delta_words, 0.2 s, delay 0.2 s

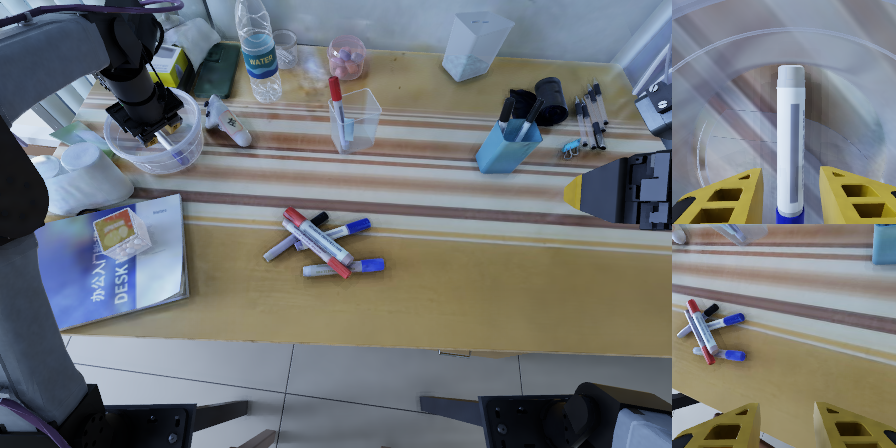R 274 316 191, -45 78 44, 89 41 19, 23. L -326 505 433, -20 96 20, 70 0 72, 25. Camera 545, 1 90 43, 100 -1 0

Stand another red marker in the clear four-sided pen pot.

R left 83 down 27 away 33 ccw 9 tipright 7 open 3 L right 15 up 82 near 32 tipaway 6 cw 8 tipright 8 close 1
